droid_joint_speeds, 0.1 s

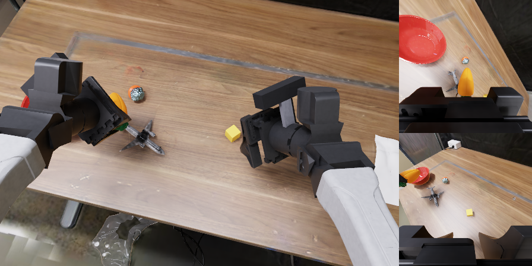R joints 16 116 95 -26 -24 -14, 476 -48 114, 48 56 -67, 68 -73 -12, 64. L joints 3 98 81 -33 3 -48, 441 230 151, 64 -2 -77, 58 -65 49, 32. Camera 155 3 751, 45 10 -89, 22 -98 0

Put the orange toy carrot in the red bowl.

[0.00, 0.07, -0.09, 0.18, 0.00, -0.15, 0.13, 0.07, 0.21, 0.29, -0.26, -0.42, 0.01, 0.97]
